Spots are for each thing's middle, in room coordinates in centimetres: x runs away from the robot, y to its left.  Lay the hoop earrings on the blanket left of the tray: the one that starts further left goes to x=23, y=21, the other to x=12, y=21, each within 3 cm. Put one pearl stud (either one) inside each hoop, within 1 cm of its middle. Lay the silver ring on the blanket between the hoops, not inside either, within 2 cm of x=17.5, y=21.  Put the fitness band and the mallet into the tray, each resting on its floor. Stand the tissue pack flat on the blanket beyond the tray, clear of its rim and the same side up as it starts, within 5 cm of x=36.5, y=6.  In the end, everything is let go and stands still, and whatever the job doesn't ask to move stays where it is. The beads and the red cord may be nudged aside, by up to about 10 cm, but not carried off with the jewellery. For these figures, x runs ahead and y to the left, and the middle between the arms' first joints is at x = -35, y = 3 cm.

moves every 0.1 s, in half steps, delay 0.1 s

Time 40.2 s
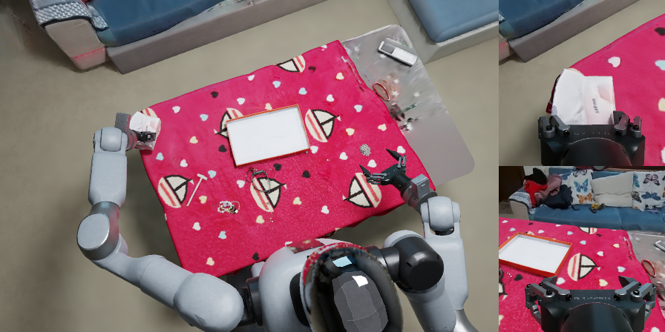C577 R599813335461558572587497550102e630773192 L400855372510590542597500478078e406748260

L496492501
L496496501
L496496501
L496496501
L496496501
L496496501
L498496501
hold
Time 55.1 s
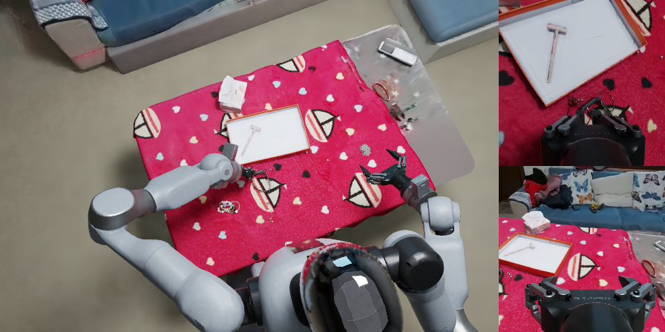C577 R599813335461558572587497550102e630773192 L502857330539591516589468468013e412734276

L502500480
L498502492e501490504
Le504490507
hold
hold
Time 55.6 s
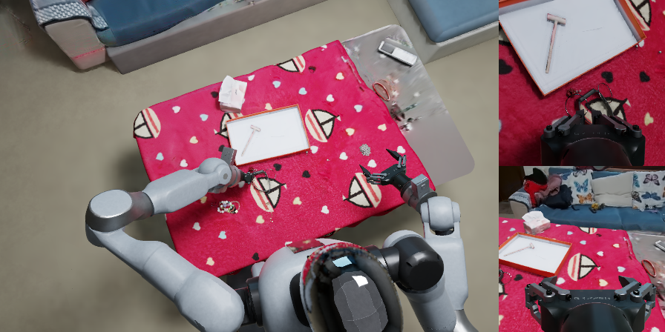C577 R599813335461558572587497550102e630773192 L502857326539591515589467469013e412734275

hold
L506508500
L509516501
L512524505
L513530507
L510526505e520504523
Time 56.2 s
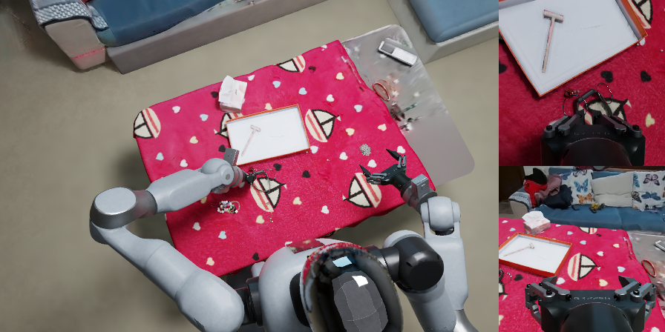C577 R599813335461558572587497550102e630773192 L504861326539591515589466469013e413735277

L504518505e515498521
L497510505
L497504505
hold
hold
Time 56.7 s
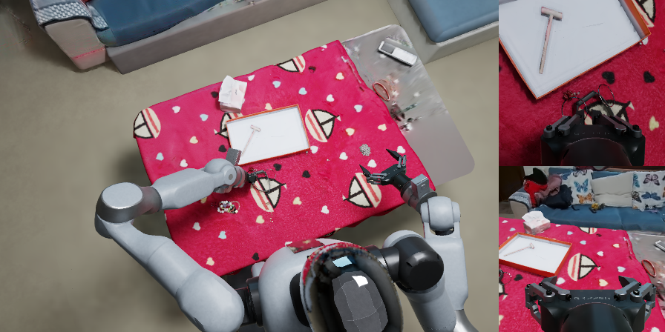C577 R599813335461558572587497550102e630773192 L505864327539591515589466469013e416736280

hold
L500500500500500500495
L500502500500500500495
L500500500500500500495
L498500501500500500495
L500500500500500500495
hold
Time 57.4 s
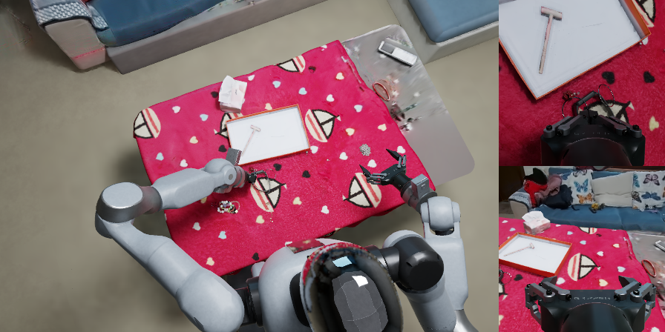C577 R599813335461558572587497550102e630773192 L505864327540591515589466469002e416736280

L496482499
L495466497
L495454497500500500506
L497450497
L498468501
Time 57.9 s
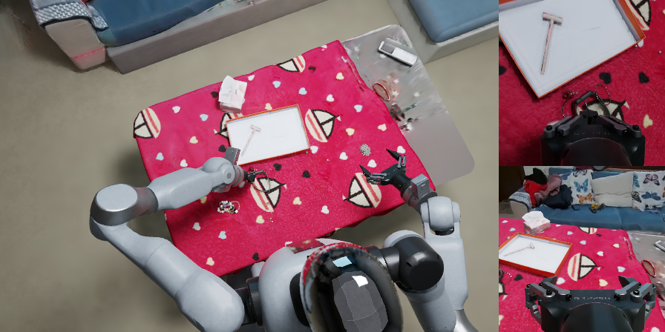C577 R599813335461558572587497550102e630773192 L504857327539591515589466469002e414732278

L500488500e501486502
L501498496e503490503
hold
hold
hold
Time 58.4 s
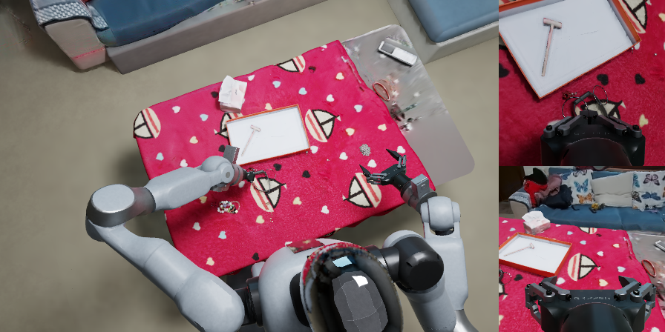C577 R599813335461558572587497550102e630773192 L504855327539591515589467469002e413729278

hold
L494490506501502504500
L486480515502500508500
L466480534502500512500
L454484546503502516500
L429490575505500524500e521462527
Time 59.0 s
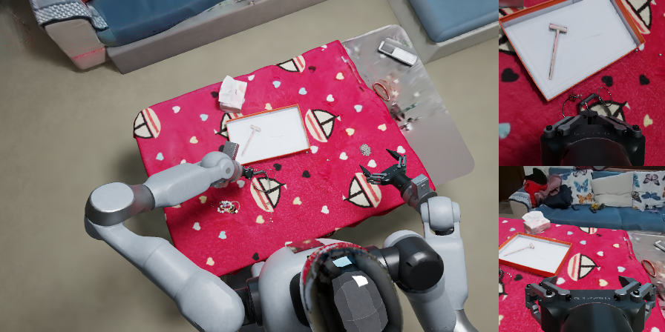C577 R599813335461558572587497550102e630773192 L499852331534593515591473468002e414726279

L415494583506498527500e530460535
L403498593507498529500
L401502592505498530500
L400510596506498532500
L400518596506498532500e553490548
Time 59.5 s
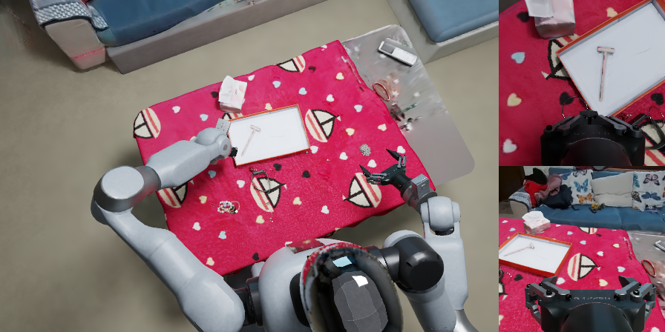C577 R599813335461558572587497550102e630773192 L481851349513597519594494467002e420719286

L420548573505498530500e560508552
L439570553506498527500
L463574524503500516500
L477562513501500510500
L485538511e534512521
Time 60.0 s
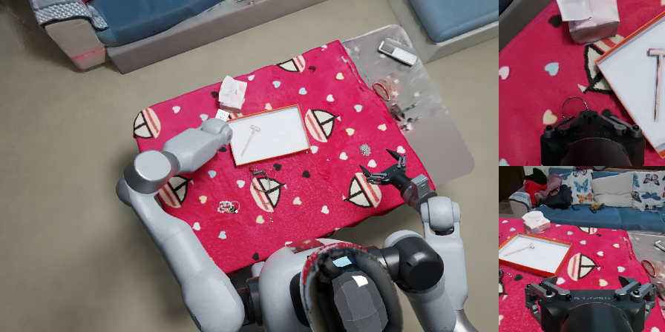C577 R599813335461558572587497550102e630773192 L464865365490597523593518467002e434725297

L494524506e531498518
L490506507
L491500505
L497498503
hold
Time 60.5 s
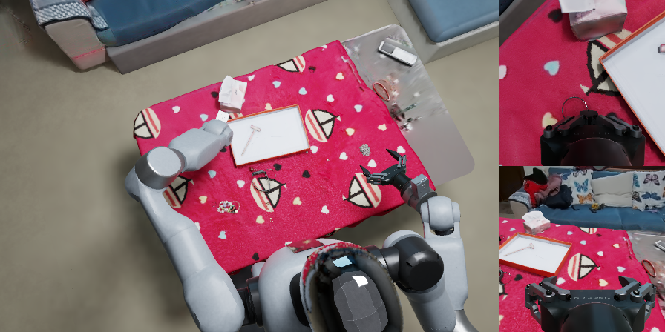C577 R599813335461558572587497550102e630773192 L463869366488596523593519467002e439726300

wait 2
L498500501500498500514
L498500501500500500511
L502486499500500500507
L505474496e506466505
L519456486498506501500e508448504
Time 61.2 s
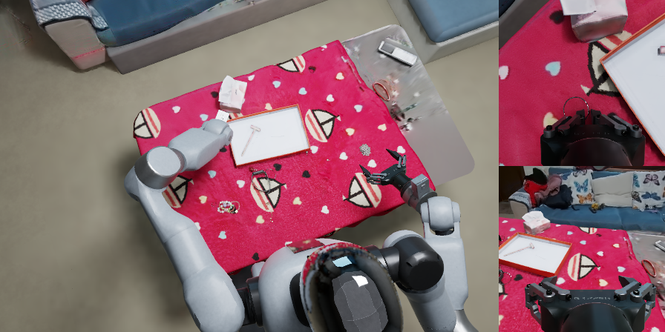C577 R599813335461558572587497550102e630773192 L463868366488596523593519468011e439726300

L532448475496516501500
L565458453492524500500
L584474434488530502500
L601490422486534502500
L605498421488536502500
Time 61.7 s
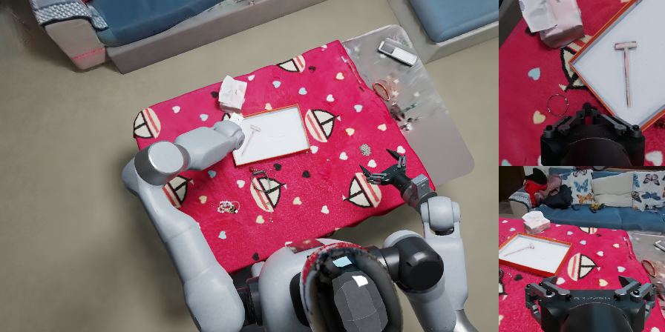C577 R599813335461558572587497550102e630773192 L477857357491598520585518451011e443713302

L607500420488536502500
L605500421488534502500e557490522
L605500425490534501500
L602500424489536504500
L591504428489532504500
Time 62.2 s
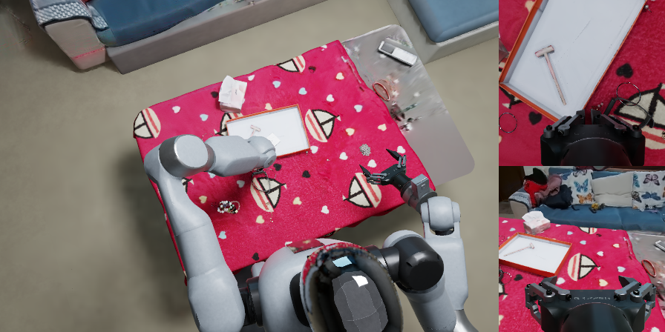C577 R599813335461558572587497550102e630773192 L503857338493599513565514425011e456711307

L585506436490528501500
L562512449492522500500
L549516462494518500500e526524509
L526516477496508501500e510526505
L517512488
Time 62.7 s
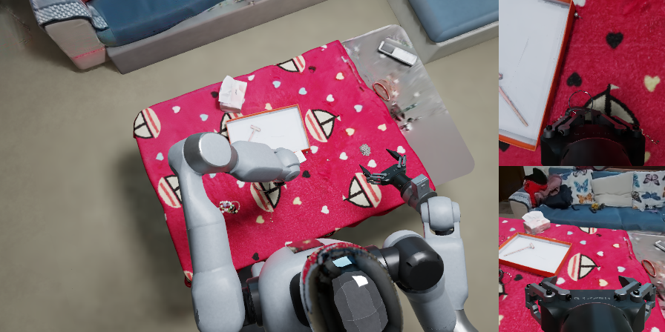C577 R599813335461558572587497550102e630773192 L520860325494600507548509413011e467714310

L508506498
L503502497
hold
hold
L501510497
L502518499
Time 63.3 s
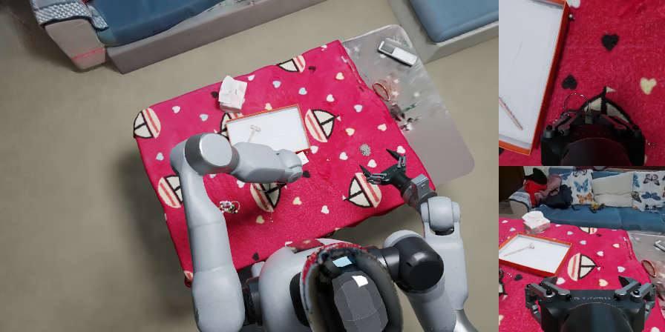C577 R599813335461558572587497550102e630773192 L521861325494600507548509413011e467717310

L502528499
L501534502
L500528500
L499520503
L499510503
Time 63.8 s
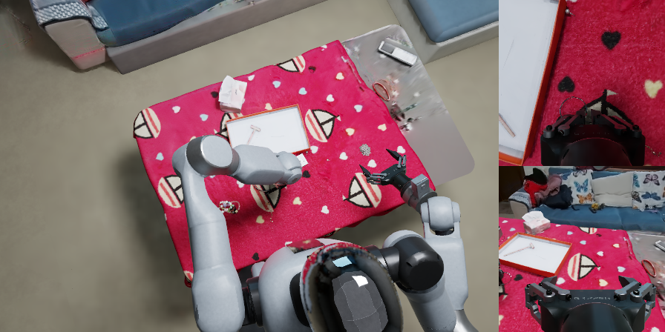C577 R599813335461558572587497550102e630773192 L522868325494600507548509413012e467723311

L499504498
hold
hold
L499502498500502500495
L499502498500502500495
L499502496500500500495
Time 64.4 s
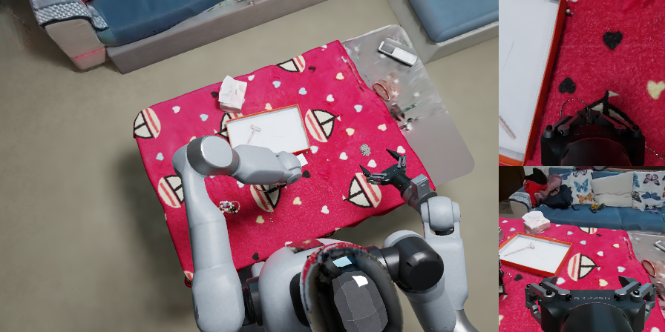C577 R599813335461558572587497550102e630773192 L522868325494600507547509412010e467724311

L499500498500500500495
hold
hold
L500482500
L499466498
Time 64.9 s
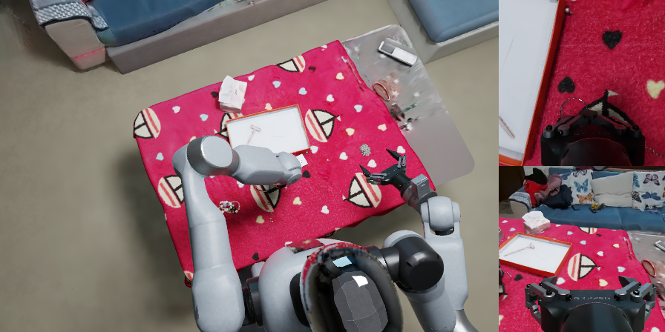C577 R599813335461558572587497550102e630773192 L522868325494600507547509412001e467723311

L501452502500500500506
L501450502
L503468501
L500490500
hold
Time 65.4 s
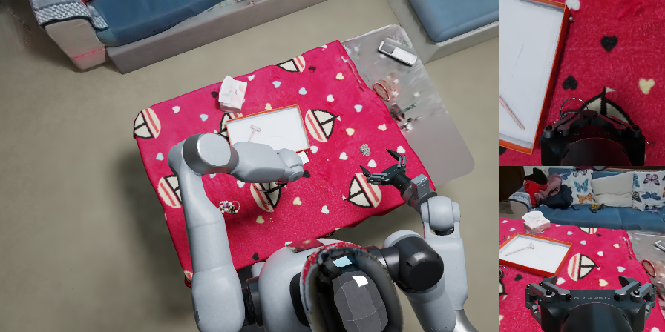C577 R599813335461558572587497550102e630773192 L522859325494600507547509412002e466716310

hold
hold
L492486502501500497500
L485476505503500495500
L464472511503500491500
L443474512505500488500
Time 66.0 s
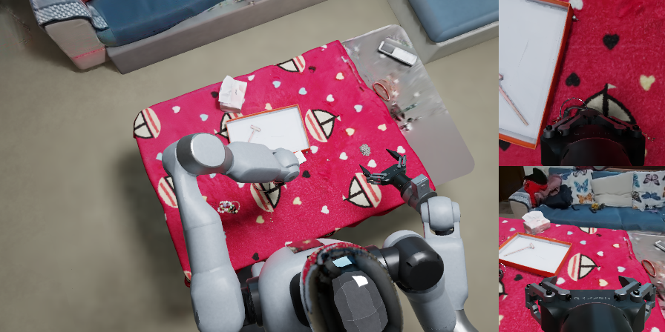C577 R599813335461558572587497550102e630773192 L519856325497600508547509412002e461713308

L409484518506498486500e418456465
L396492516505500482500e410458455
L378496519505500484500
L379500521507498481500
L377506524507498481500
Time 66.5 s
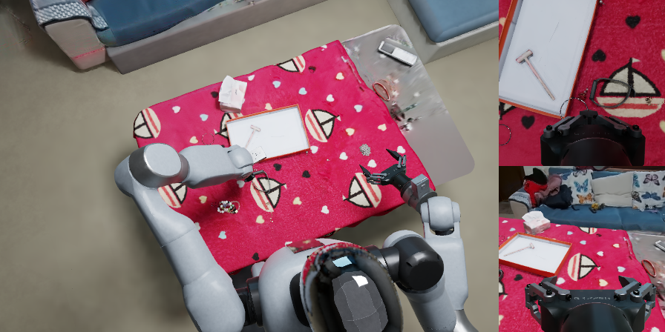C577 R599813335461558572587497550102e630773192 L495853331513598514548506412002e439705298

L374512525507498481500
L397536526507498483500
L417560522506496486500e448562466
L453566510503498491500e467568483
L468558512
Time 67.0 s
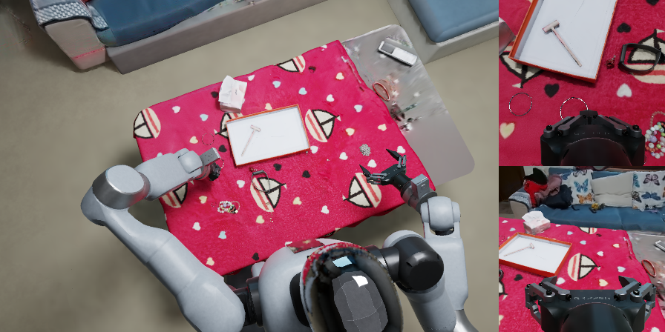C577 R599813335461558572587497550102e630773192 L470862335528594518549502413002e421711286

L493534513
L494522508
L500508506
L501502504
L504498505
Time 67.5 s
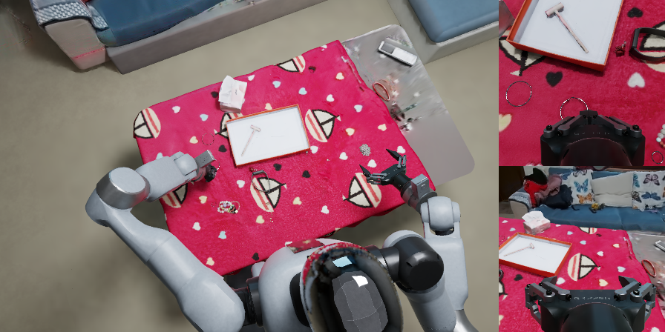C577 R599813335461558572587497550102e630773192 L467869336529594519550503413002e420718286

L504498505
L501500504
L501500502
hold
hold
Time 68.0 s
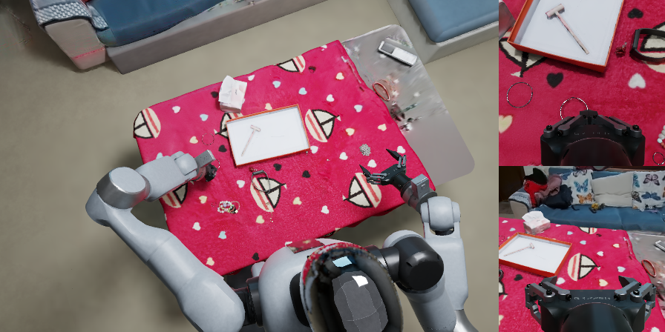C577 R599813335461558572587497550102e630773192 L467869336529594520550503413002e421718286

hold
L500500500499500498529
L500500500499500498529
L497488497500500500520
L500474492500500500506
L496458474500508500500
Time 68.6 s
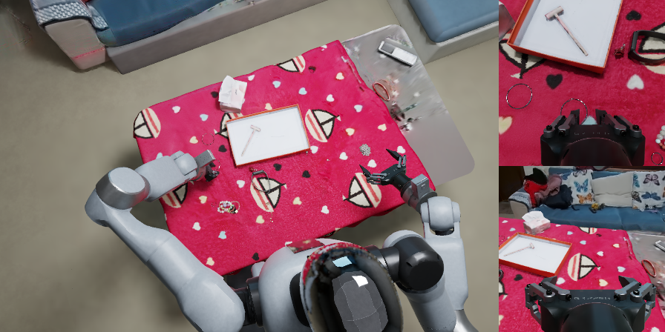C577 R599813335461558572587497550102e630773192 L468868336530593520549503413028e420716285

L495450456499518498500
L493460423497530497500
L491474396497538497500e465472448
L489494384495538497500e464490451
L495506390497536497500
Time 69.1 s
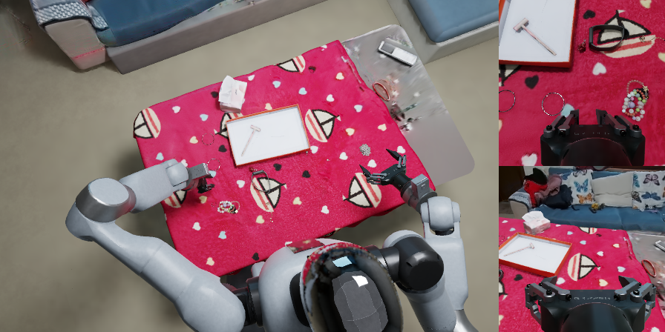C577 R599813335461558572587497550102e630773192 L465859319534593511526502403029e414708277

L497518417497530497500
L495528437495522497500
L495526464497512499500
L496520480e494518495
L498510494e494512494
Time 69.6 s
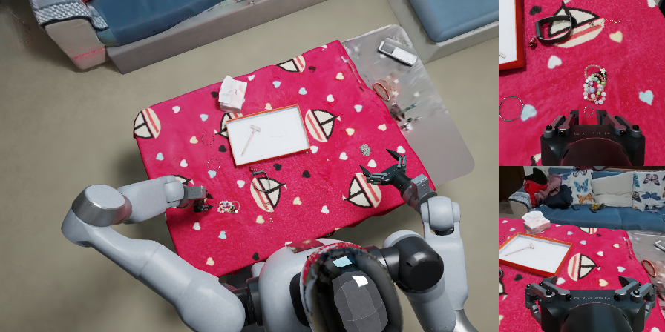C577 R599813335461558572587497550102e630773192 L464864303537593502505500400029e412709275

L497504499
L496500501
L496500499
L496500499
hold
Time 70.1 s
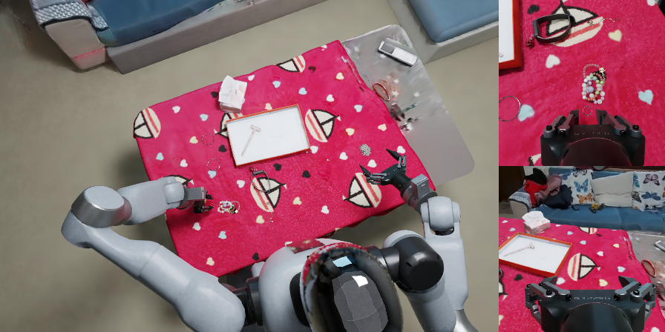C577 R599813335461558572587497550102e630773192 L464865302537593502505500400029e412711274

hold
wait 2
L500506500
L502512499
L504520499
L504522501
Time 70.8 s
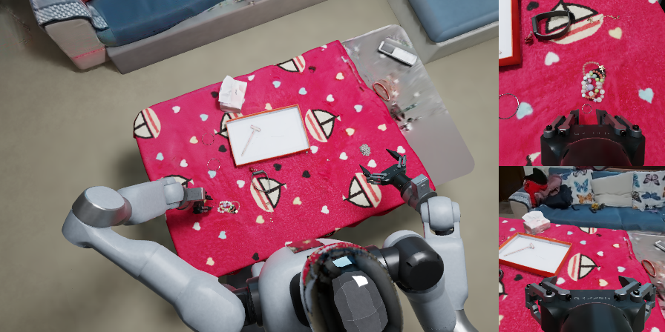C577 R599813335461558572587497550102e630773192 L464866302537593502505500400029e412712274

L504518501
L505512503
L505506503
L505502503
L505500503
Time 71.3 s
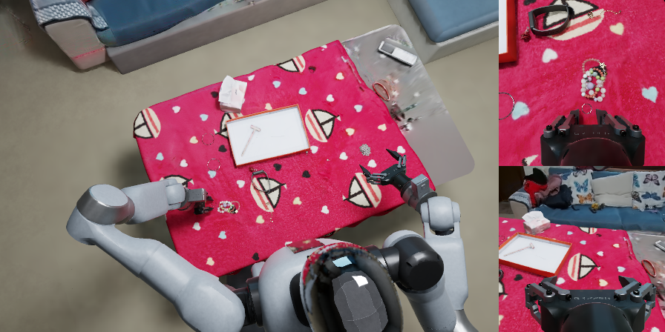C577 R599813335461558572587497550102e630773192 L464870302537593502505500400029e412715276

L504500501
hold
hold
L500502500500502500494
L500504500500502500494
L498504501500500500488
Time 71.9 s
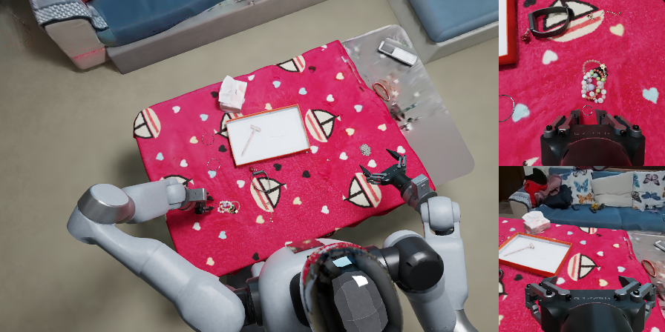C577 R599813335461558572587497550102e630773192 L465870302537593502504500400027e413715276

L498504501500500500488
L496504501501500502488
L496502501501500502490
L496488501501500502494
L496474501501500502494
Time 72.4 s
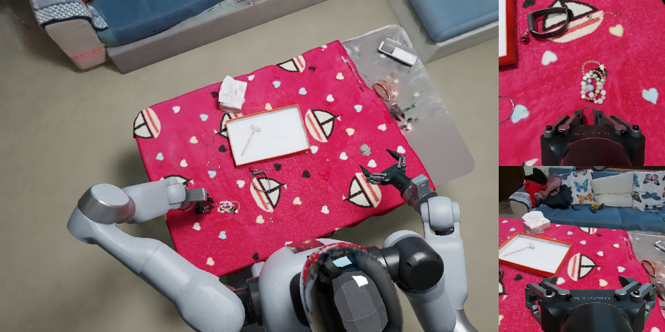C577 R599813335461558572587497550102e630773192 L465870302538593501504500400018e413715276

L498462501500500500494
L499460496500500500504
L499476496
L501494496
L498500494
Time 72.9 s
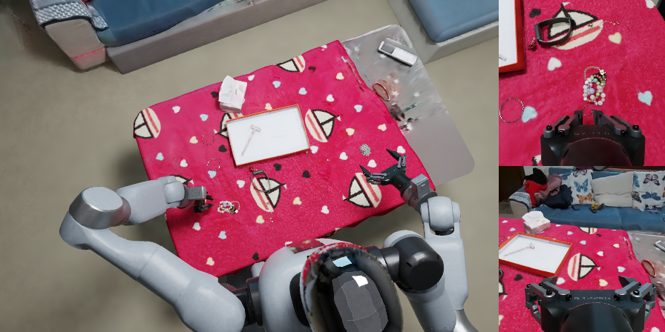C577 R599813335461558572587497550102e630773192 L465862303537593502504501400018e411709273

hold
hold
hold
hold
hold
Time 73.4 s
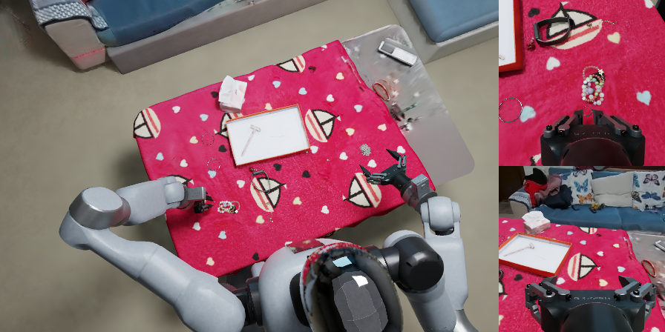C577 R599813335461558572587497550102e630773192 L465862302537593502504501400018e411709273

hold
L499490511498496501500
L498482521500492500500
L498480553502488499500
L496484575500482500500
L490490608503476501500
L490496623502472499500e505532515
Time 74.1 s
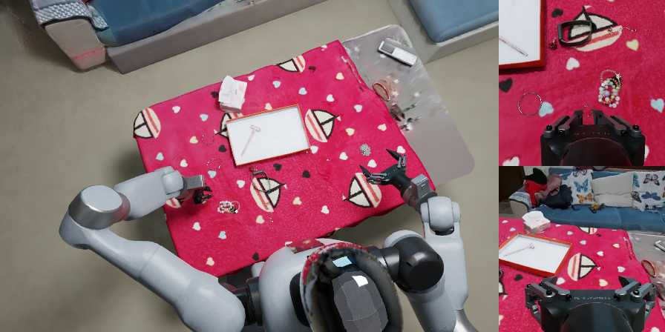C577 R599813335461558572587497550102e630773192 L464859311537593504514499401018e412707273

L487500632503470501500e506542519
L485500639503468501500
L488512629502470499500
L487524619503472501500
L487542579501482502500e520562525
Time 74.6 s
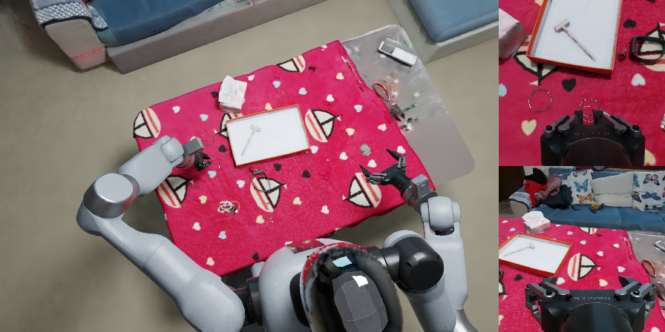C577 R599813335461558572587497550102e630773192 L462859342535593515540499408018e416716281

L493550552503490501500e514564517
L493542525500492500500
L498524515
L502508512
L504502505
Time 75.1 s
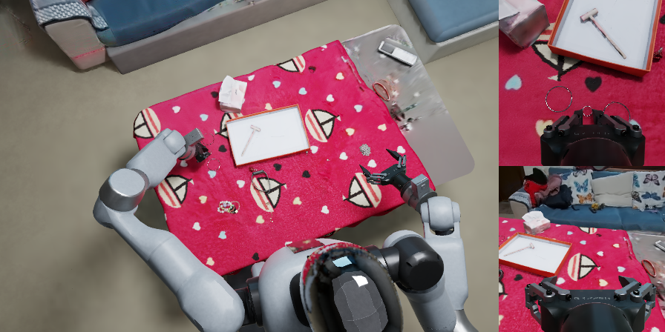C577 R599813335461558572587497550102e630773192 L460869354532593518549500413018e420728285

L506500505
L506500505
L505500503
L505500503
L505500503
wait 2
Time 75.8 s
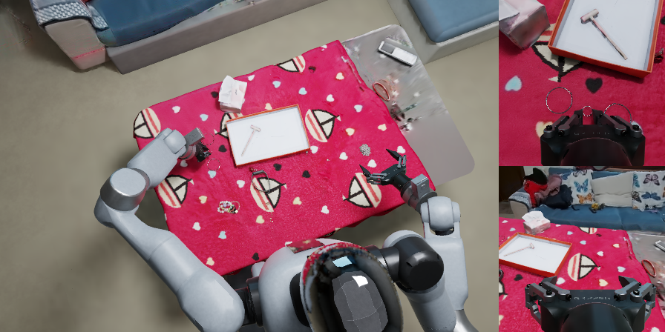C577 R599813335461558572587497550102e630773192 L460869354532593518549500413018e420728286

hold
hold
L500498500500500500514
L500498500500500500508
L504486499
L507472496
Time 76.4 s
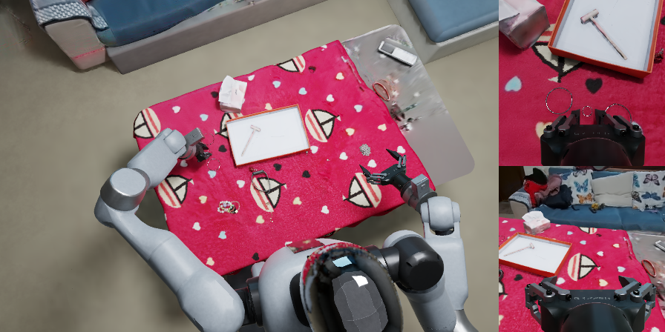C577 R599813335461558572587497550102e630773192 L460869354532593518549500413026e420728286

L522452489501504502500
L538442480501508502500
L576456462499514503500
L601476448497516503500
L623490437497520503500e510504512
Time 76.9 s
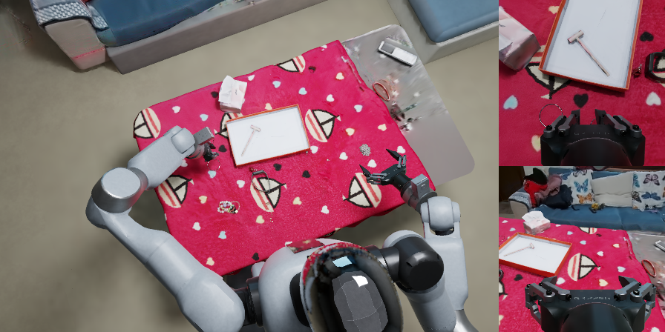C577 R599813335461558572587497550102e630773192 L471858350531594516544501410026e419720285

L625494438497520503500e516514516
L619500440496518501500
L610502445497518503500
L585504457499514503500
L568506464499512503500
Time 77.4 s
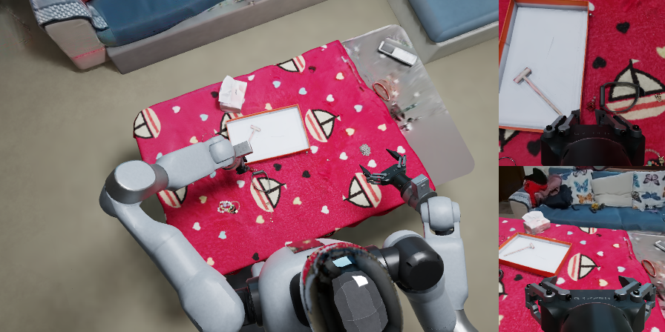C577 R599813335461558572587497550102e630773192 L500857337530595509529500404026e426721291

L537510478499506503500
L525510486
L505506494e514492510
L501502497e513486508
L496500501
